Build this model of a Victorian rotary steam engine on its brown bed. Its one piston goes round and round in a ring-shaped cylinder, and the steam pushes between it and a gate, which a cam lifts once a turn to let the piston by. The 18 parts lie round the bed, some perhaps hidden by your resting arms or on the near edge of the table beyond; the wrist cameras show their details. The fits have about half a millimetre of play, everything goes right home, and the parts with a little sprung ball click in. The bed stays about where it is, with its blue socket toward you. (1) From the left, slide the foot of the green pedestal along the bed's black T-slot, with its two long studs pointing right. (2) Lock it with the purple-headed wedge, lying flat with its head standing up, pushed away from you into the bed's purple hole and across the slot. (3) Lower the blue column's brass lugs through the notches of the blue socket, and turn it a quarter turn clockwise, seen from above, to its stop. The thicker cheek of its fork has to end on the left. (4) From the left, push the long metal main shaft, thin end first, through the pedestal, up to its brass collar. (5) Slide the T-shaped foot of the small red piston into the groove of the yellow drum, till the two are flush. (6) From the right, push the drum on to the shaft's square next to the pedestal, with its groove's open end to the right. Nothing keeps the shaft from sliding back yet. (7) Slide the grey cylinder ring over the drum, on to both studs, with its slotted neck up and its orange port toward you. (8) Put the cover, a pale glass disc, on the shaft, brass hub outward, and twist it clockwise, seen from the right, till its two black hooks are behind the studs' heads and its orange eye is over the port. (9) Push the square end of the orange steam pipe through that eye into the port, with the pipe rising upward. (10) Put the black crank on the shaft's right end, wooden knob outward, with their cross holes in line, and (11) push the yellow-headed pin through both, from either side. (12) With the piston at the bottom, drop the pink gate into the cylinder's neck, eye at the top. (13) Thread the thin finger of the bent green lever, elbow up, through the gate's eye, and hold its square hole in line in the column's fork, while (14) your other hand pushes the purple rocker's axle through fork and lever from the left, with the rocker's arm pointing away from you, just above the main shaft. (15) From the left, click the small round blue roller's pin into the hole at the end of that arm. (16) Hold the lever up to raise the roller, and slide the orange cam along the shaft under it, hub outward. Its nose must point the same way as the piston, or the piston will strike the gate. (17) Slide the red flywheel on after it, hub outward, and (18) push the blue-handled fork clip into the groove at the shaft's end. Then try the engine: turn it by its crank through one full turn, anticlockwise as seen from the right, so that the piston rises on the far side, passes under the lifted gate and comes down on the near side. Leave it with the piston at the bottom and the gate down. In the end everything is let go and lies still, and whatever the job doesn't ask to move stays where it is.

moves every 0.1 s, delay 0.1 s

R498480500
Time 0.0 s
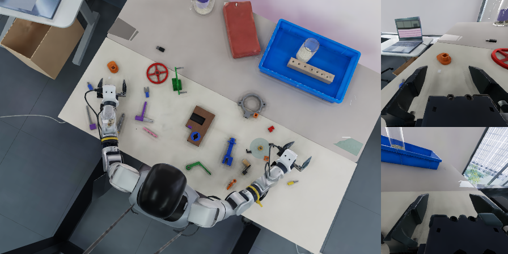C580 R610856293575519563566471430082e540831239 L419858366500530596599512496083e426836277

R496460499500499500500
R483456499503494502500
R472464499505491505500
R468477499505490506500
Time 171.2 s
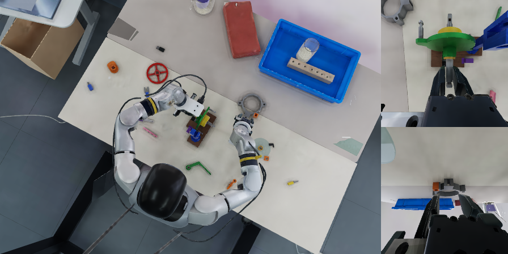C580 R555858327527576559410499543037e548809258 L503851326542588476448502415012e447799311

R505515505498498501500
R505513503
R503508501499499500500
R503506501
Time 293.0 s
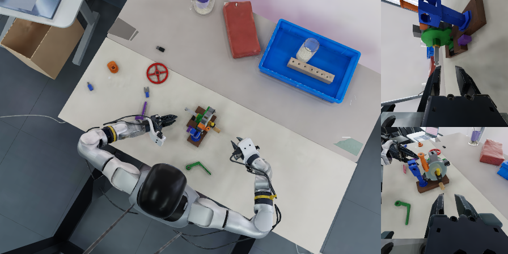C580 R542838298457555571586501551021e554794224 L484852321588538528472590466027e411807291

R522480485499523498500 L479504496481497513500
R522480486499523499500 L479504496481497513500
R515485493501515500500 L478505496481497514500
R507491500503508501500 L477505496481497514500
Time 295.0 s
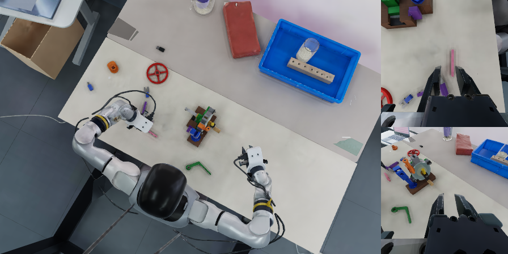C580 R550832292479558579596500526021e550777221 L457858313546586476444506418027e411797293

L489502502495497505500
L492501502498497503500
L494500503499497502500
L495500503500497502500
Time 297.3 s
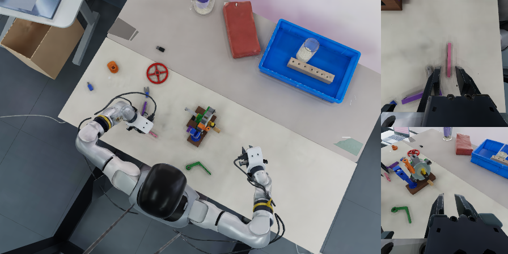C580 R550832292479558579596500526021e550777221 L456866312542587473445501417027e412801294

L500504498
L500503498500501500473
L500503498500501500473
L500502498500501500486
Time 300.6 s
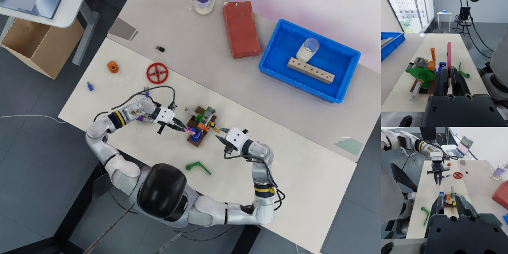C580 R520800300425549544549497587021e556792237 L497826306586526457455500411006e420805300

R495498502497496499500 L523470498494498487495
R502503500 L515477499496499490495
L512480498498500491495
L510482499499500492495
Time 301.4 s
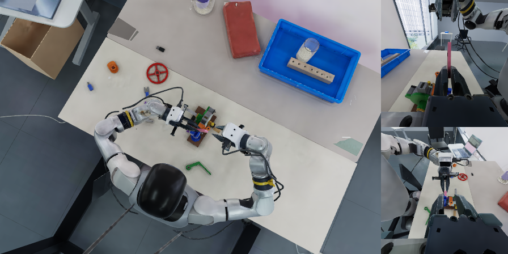C580 R518799301423551538543499590021e556791243 L508817305591506458458498409006e425810302

L506486499499500495495
L504487499500501496495
L502489499501501496495
L502489499501501496495
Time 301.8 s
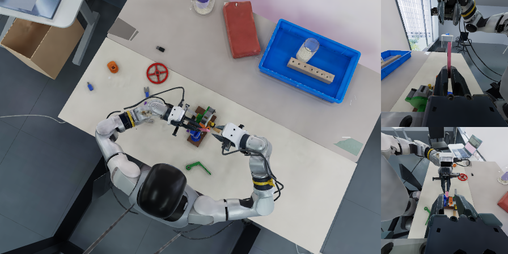C580 R518798301422551537543499590021e556791243 L509816305591503459459497409006e426810303

L501490500501501497495
L501491500
L501492500
L500495500
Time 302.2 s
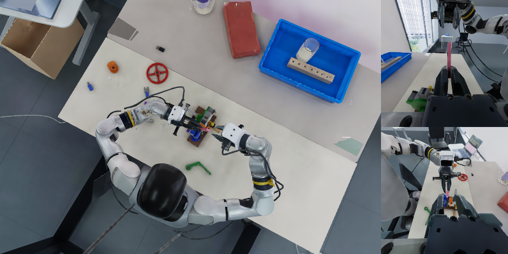C580 R518798301422551537543499590021e556791243 L509814306591502459459499409006e426810303

L500497499
hold
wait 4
R497505502
R493511503
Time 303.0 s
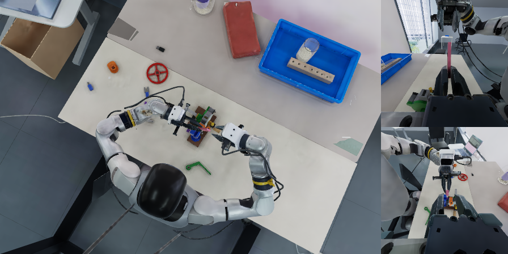C580 R518799301422551537542499591021e556791243 L510814305591501458458499409006e427810303

R491515504500501500500
R492514504
R492511503
R495507501
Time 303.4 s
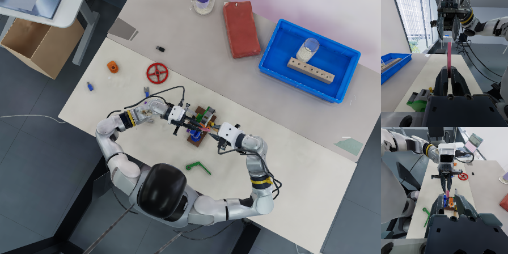C580 R515803303423551538543498590021e556793244 L510814305591501458458499409006e426810303

R496507501
R496507501
R495508501
R495508501
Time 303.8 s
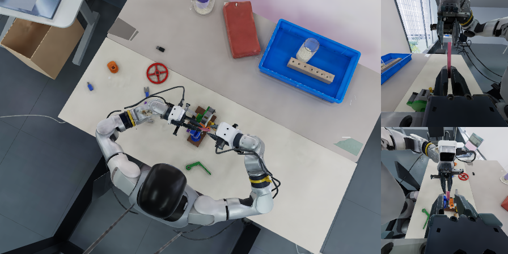C580 R514805303423551538543498590021e556794244 L510814305591501458458499409006e426810303

R495507502
R497505501
R499504500
R500503500499501500480
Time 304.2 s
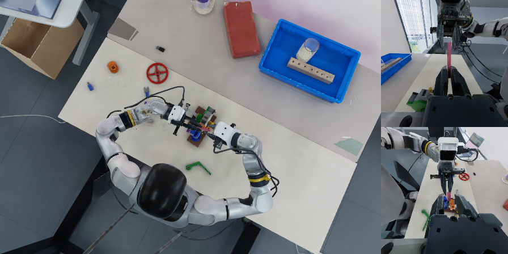C580 R512806304423551538543498590021e556795245 L510814305591501458458499409006e426810303

R500502500499501500480
R500502499499501500491
R500502499499501500495
R501501500500500500496
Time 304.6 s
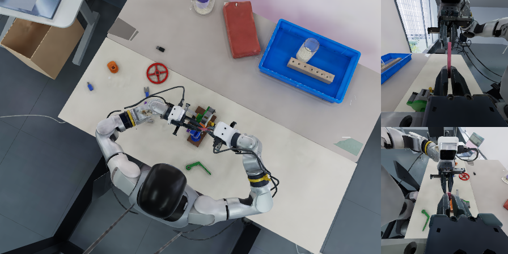C580 R512807304423551538543499590006e556795245 L509814305591502458458499409006e426810303

R501502500500500500496
hold
hold
hold
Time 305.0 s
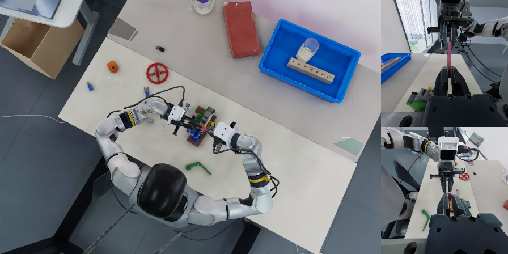C580 R512807304423551538543499590006e556795244 L509814305591502458458499409006e426810303

hold
L501499500500500499515
L500499500500500499515
L500500500500500500512
hold
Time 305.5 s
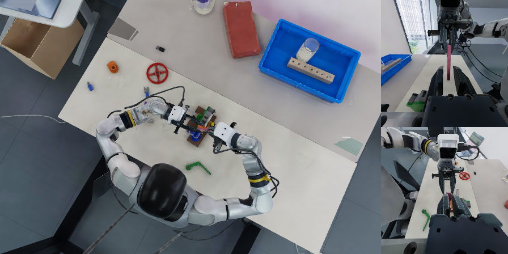C580 R512807303423551538543499590006e556795244 L510813305591501458458500409019e427810303

L500502501
hold
hold
hold
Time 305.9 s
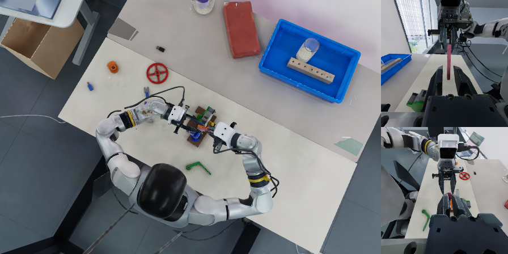C580 R512807303423551538543499590006e556795244 L510813305591501458458499409020e426810303

hold
L492497503
L485495507
L479491509
L479491507
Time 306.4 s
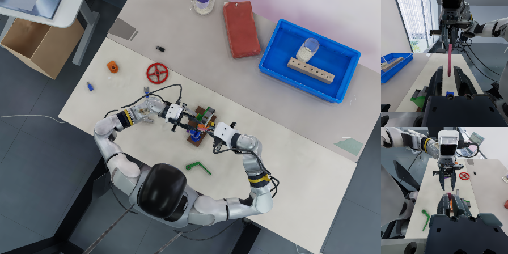C580 R512807303423551538543499590006e556795244 L507812307591502459459499409020e425809302

L483509507501500500530
L487527505502500501530
L492531503503499502518
L492536502504499504500
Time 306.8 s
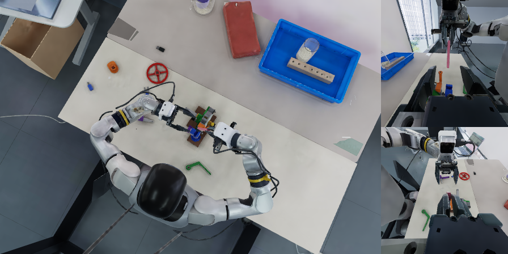C580 R512807304423551538543499590006e556795244 L501817310591503460460500409049e422809301

L493535502503500504500
L493536502503500505500
L494525501502500504500
L495521500501500504500
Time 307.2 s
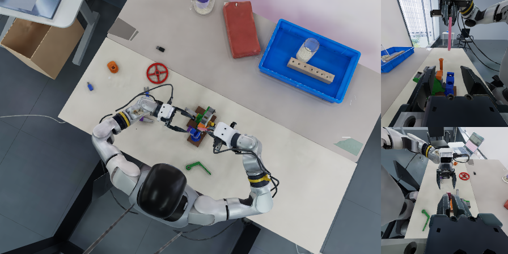C580 R512807304423551538543499590006e556795244 L499826311592508461460502408049e423813300

L496520499500501503500
L496520498500501504500
L495519498500500504500
L495516498500500503500
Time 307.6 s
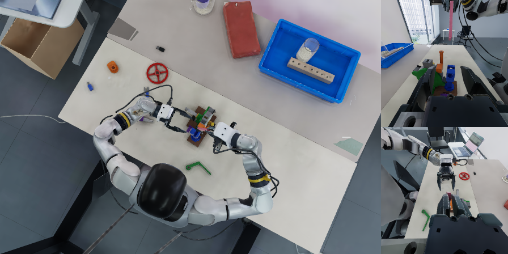C580 R512807304423551538543499590006e556795244 L498831311591510461461501408049e423815299

L496515498500501503500
L497513498
L497514498500501503500
L497513498
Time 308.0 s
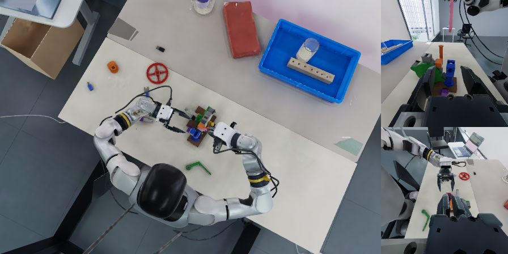C580 R512807304423551538543499590006e556795244 L497834312591511461461501408049e424815299

L497511497
L498508497
L498506496
L499505496
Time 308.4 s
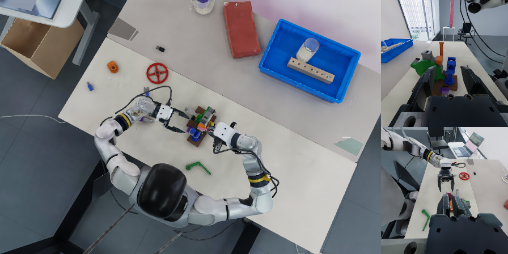C580 R512807304423551538543499590006e556795244 L497835312591512461461501408049e424816299

L499505496
L499505496
L499503497
L499502498
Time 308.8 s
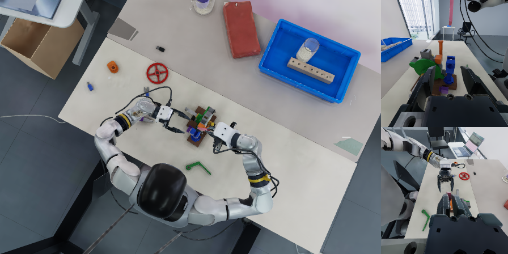C580 R512807304423551538543499590006e556795244 L497837311591513461460500408049e424816299

hold
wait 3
R500504508496502494495
R501509517492504487495
R502515523488507482495
